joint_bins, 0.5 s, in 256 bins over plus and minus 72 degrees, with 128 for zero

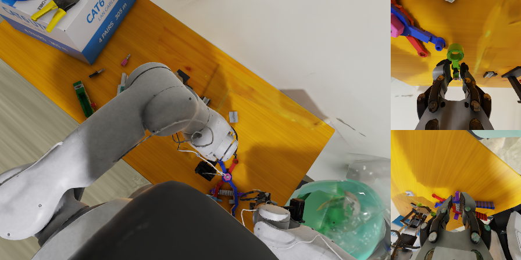R joints 20 -55 -56 -122 126 7 -44, 311 -156 88, 28 8 -96, -82 -50 -28, 16. L joints -21 -101 67 -88 75 -21 -3, 386 71 52, 17 1 -98, -8 100 0, 18. Camera 182 20 1039, 19 16 -97, 63 -78 0

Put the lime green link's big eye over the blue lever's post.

128 128 128 128 128 128 128 34 133 128 123 136 146 125 136 9
